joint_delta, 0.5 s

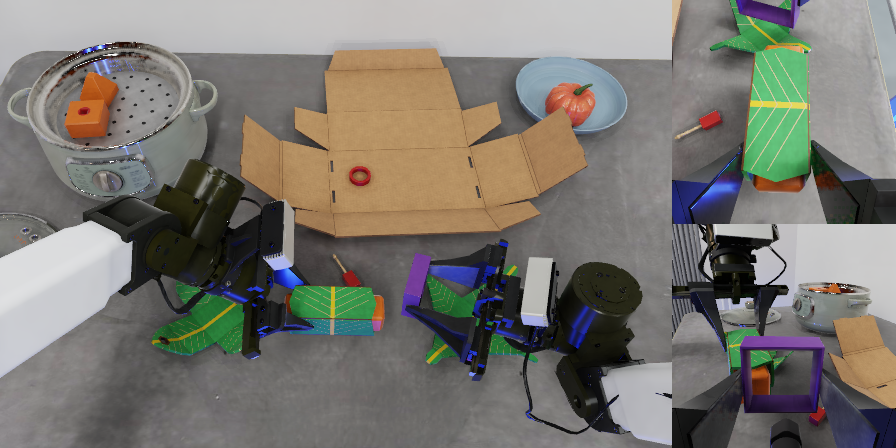R joints 9 91 22 65 -60 -4, 293 -96 143, 32 95 -6, 95 -32 0, 53. L joints -28 94 68 -38 34 53, 284 38 116, 1 -67 -75, -100 -2 1, 43. Camera 1 9 689, 57 -1 -82, -1 -100 1

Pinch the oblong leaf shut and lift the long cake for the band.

R540525478587537532459 L519484544445519513457
